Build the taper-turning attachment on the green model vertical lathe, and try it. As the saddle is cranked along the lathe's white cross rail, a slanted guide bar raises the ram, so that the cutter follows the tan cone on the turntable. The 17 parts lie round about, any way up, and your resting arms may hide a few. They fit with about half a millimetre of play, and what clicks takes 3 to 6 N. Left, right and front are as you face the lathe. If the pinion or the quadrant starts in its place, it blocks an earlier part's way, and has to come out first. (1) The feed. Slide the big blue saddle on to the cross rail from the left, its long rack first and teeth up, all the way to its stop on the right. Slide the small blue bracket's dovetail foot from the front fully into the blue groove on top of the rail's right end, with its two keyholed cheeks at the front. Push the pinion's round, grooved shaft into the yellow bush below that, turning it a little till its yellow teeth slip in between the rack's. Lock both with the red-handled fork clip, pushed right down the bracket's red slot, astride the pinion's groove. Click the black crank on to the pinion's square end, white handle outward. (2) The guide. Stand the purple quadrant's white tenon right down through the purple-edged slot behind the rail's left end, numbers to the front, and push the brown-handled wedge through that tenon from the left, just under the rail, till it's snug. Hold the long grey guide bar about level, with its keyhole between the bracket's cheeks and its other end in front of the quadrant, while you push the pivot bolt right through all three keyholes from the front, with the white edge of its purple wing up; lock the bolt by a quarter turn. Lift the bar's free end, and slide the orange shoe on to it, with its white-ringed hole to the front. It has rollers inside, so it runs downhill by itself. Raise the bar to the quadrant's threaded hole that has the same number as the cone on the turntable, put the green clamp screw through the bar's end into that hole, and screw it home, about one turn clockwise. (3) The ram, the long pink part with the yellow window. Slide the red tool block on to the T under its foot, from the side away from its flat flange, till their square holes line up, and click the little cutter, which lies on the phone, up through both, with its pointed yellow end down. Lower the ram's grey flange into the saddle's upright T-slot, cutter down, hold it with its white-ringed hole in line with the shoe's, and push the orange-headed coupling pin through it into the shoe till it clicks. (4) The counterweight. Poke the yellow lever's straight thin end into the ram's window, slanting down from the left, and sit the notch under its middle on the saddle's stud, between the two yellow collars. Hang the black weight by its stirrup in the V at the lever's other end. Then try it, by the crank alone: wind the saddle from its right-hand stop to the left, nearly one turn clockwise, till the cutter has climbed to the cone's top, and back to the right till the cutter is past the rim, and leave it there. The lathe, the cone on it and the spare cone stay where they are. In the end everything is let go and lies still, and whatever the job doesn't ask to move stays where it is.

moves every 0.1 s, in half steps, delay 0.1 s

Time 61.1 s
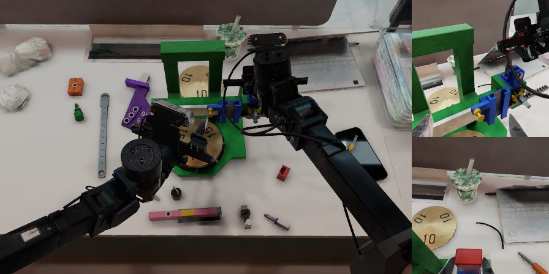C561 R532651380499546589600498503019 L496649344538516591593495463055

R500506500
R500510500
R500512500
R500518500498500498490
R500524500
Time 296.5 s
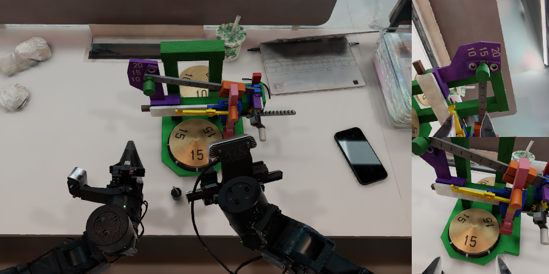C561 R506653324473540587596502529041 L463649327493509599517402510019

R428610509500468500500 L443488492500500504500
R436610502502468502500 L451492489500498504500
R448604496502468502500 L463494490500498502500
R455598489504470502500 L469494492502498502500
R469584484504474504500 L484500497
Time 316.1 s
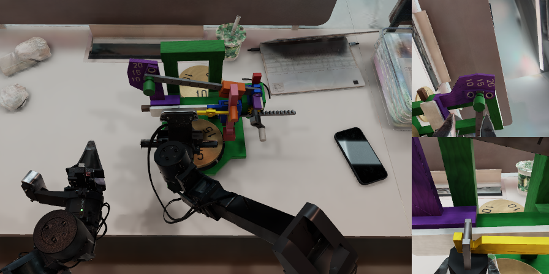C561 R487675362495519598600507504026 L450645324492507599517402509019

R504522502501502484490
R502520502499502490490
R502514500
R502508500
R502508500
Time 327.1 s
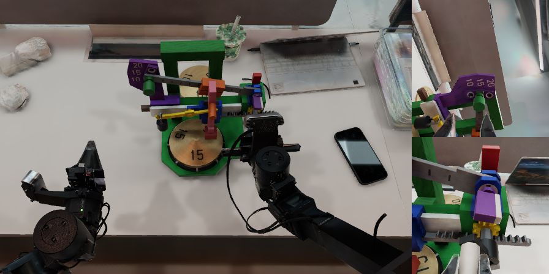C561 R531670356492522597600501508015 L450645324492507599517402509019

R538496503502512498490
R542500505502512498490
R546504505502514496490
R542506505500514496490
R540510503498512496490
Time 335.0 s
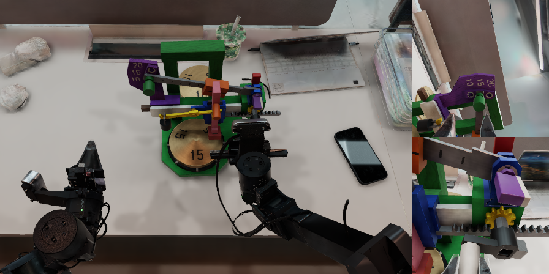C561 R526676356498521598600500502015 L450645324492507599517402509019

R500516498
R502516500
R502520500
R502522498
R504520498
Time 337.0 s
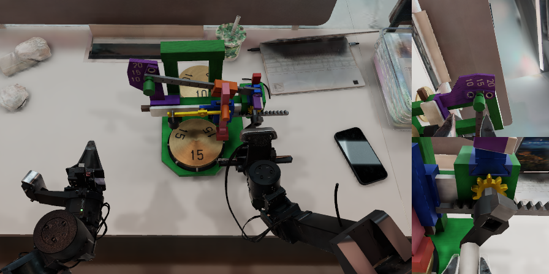C561 R530685356494520598600502506015 L450645324492507599517402509019

R530504500500506496490
R530504500500508496490
R534502500498508494490
R538498499498510494490
R536498500500510494490
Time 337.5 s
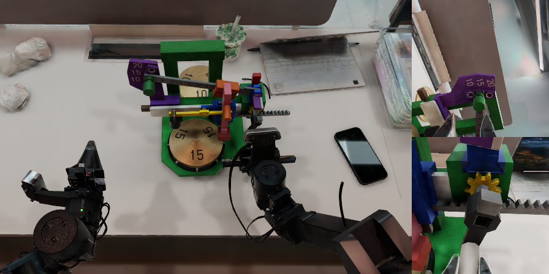C561 R533685356493521597600502507015 L450645324492507599517402509019

R532494500500508496490
R532490502502508496490
R530490500502508496490
R524490500502508498490
R520490501502508498490
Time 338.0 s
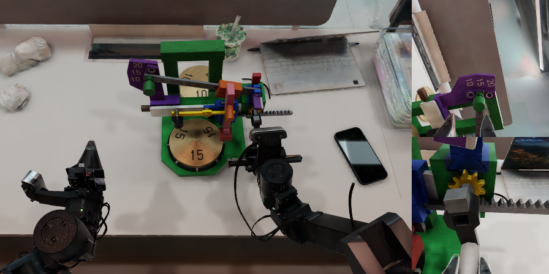C561 R536685356493522597600501506015 L450645324492507599517402509019

R518492501502508498490
R516492501502508498490
R516492499502508498490
R516492501502508498490
R514492501502506498490
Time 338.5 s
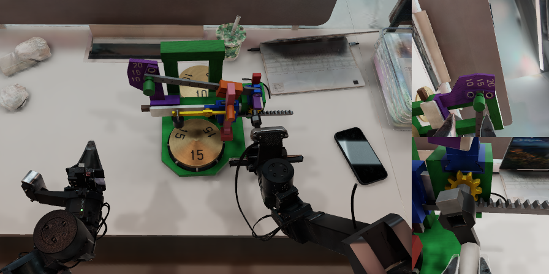C561 R536685356494522597600501506015 L450645324492507599517402509019

R514492501502506498490
R512494499502506498490
R512494499504506498490
R510494501504506500490
R510494501502506500490
R510494501
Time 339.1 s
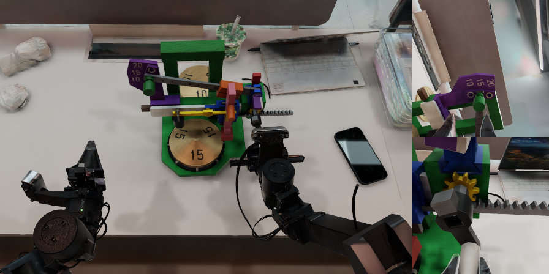C561 R537685356495522597600500505015 L450645324492507599517402509019

R510496501
R510496501
R510496501
R508496501
R506496500
R504498500
hold
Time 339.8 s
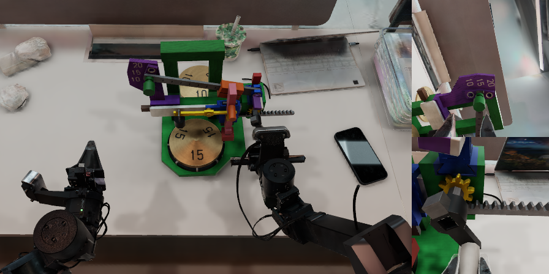C561 R538684356497522598600500503015 L450645324492507599517402509019

hold
hold
hold
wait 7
R500500500500500500522
R500500500500500500522
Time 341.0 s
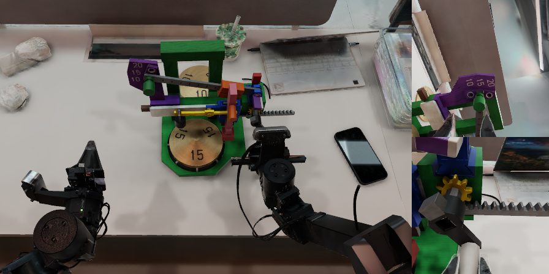C561 R539684356498521598600500502020 L450645324492507599517402509019

R496500500500498500515
R484500499500492500500
R484500499500492502500
R488500501
R492500501
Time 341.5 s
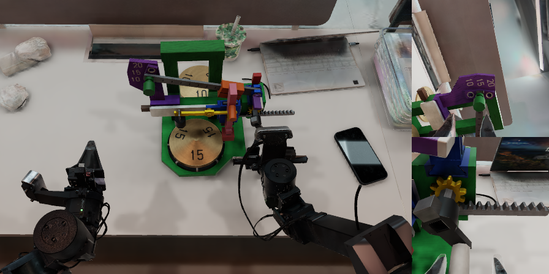C561 R539684356498521598600500502035 L450645324492507599517402509019

R498498476498500500500
R505496454498504498500
R508490437
R508488433498502500500
R504488442
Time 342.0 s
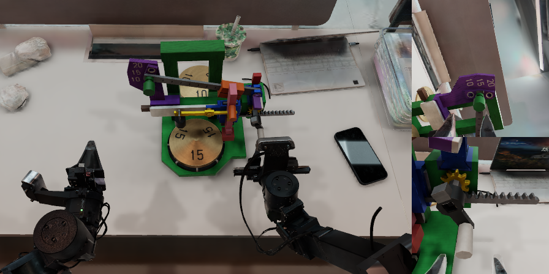C561 R539681345498521598600499502035 L450645324492507599517402509019

R501490452500498500500
R500498474
R501502490
R504506498
R504506498
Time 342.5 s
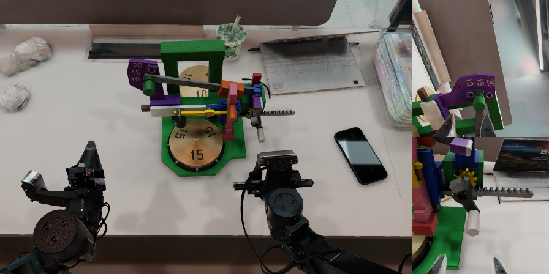C561 R538679339496520598600500504035 L450645324492507599517402509019

R504506500
R504506500
R502504500
R502504500
hold
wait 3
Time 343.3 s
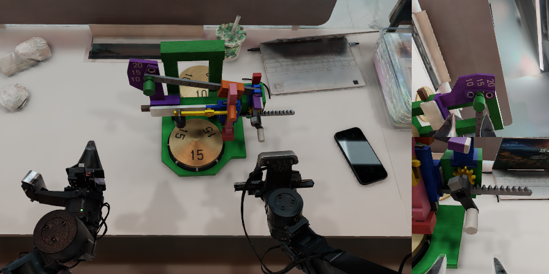C561 R539679339497521598600499503035 L450645324492507599517402509019

hold
hold
hold
hold
hold
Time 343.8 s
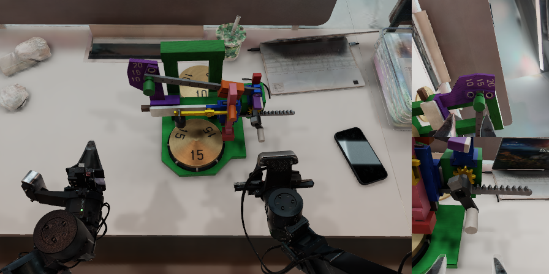C561 R539679339497521598600499503035 L450645324492507599517402509019

hold
hold
hold
hold
hold
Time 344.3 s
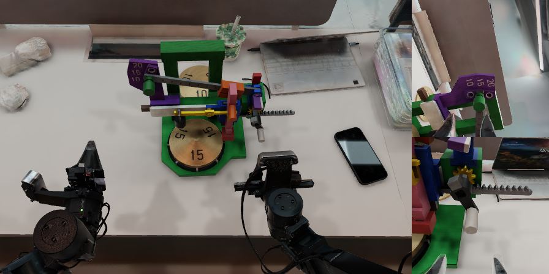C561 R539679339497521598600499503035 L450645324492507599517402509019

done
